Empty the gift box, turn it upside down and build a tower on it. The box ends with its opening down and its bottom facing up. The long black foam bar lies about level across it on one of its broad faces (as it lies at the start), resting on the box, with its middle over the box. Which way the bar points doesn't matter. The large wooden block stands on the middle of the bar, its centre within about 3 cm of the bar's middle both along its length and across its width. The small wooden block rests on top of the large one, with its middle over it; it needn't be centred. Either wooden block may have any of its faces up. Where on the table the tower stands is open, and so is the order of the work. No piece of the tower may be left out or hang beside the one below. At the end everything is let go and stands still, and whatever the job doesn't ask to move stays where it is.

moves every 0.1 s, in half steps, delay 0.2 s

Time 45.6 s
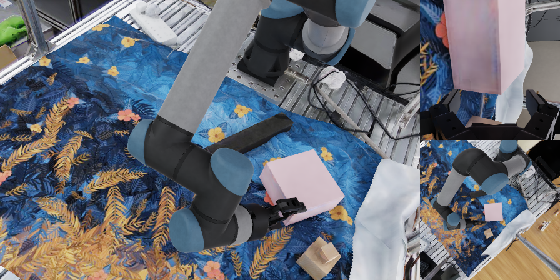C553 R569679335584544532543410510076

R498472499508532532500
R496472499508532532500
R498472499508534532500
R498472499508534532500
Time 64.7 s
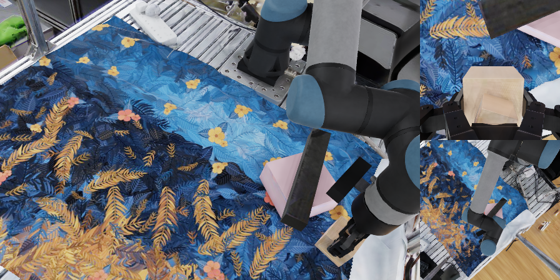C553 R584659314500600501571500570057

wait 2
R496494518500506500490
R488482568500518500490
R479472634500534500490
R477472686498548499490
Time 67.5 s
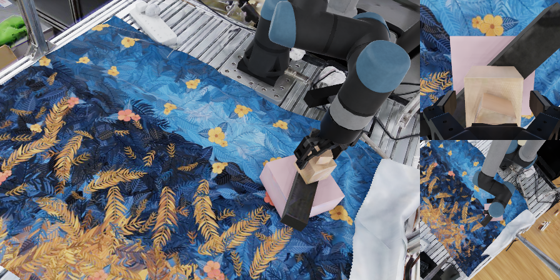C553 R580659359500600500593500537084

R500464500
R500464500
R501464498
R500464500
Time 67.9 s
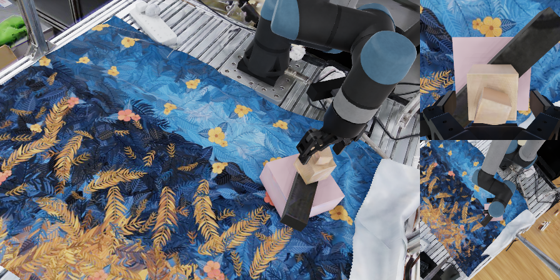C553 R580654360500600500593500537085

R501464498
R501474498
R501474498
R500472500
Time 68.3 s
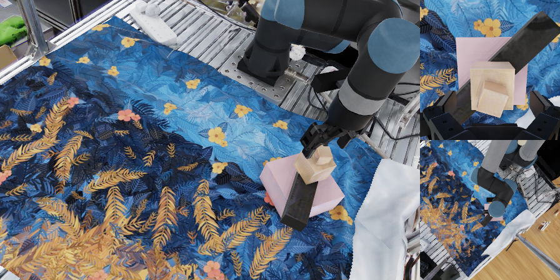C553 R580649360500600500593500537085

R500464500
R501464498
R501462498
R501462498
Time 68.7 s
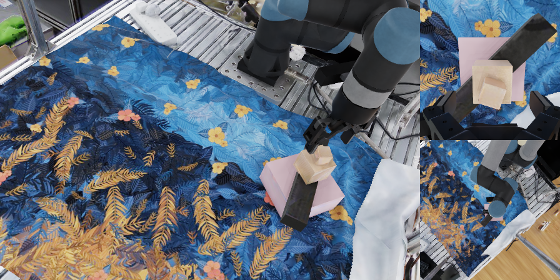C553 R580644360500600500593500537085

R500462500
R500464500
R500474500
R501486498
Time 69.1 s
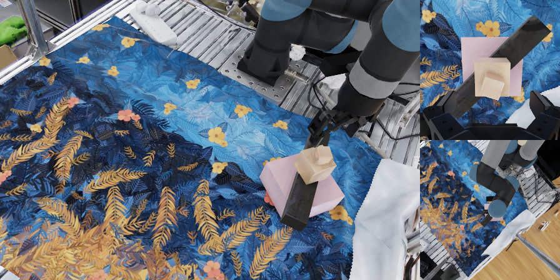C553 R579638360500600500593500537085

R501494498
R500496500
hold
hold
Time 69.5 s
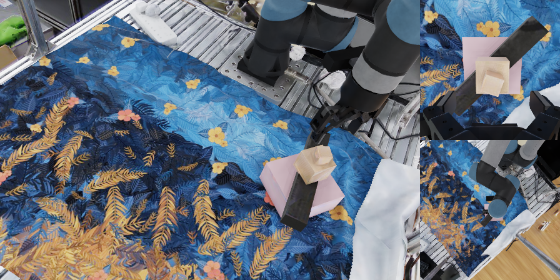C553 R579635359500600500593500537085

hold
hold
hold
hold
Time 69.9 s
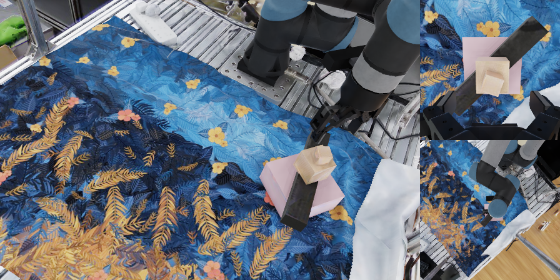C553 R579635360500600500593500537085

hold
hold
hold
hold
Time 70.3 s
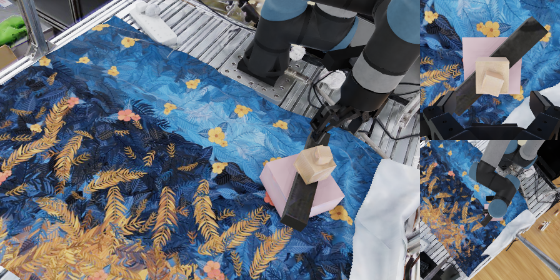C553 R579635360500600500593500537085

hold
hold
hold
hold
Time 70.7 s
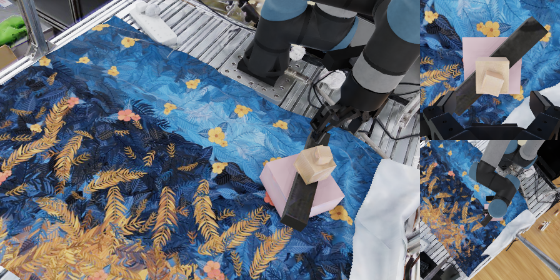C553 R579635360500600500593500537085

done
